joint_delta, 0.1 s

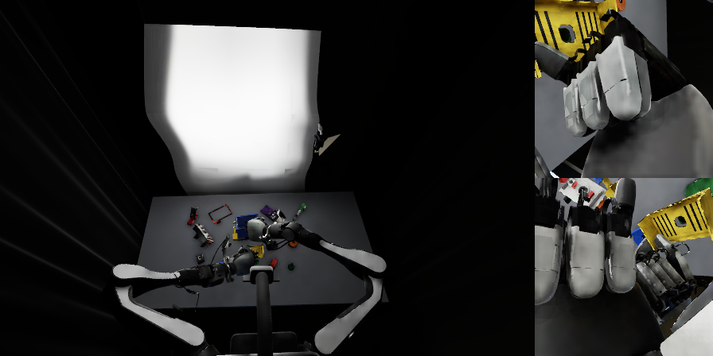R joints -11 -67 57 -153 29 37, 449 -37 181, 23 -20 -95, -18 -97 16, 90, tips 25 135 75, 30 18 84, 25 75 10, 40 75 -2, 55 74 -17. L joints 45 -57 38 13 -22 126, 363 71 101, 25 2 -97, 10 -99 0, 2, tips 35 -86 65, 34 -56 67, 16 -73 11, 30 -72 -4, 44 -72 -18. Camera -43 -9 1192, 62 -3 -79, -2 -100 3

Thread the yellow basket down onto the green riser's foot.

R500500500500500500505t500500500i500500500 L500500501503492503498i500500500
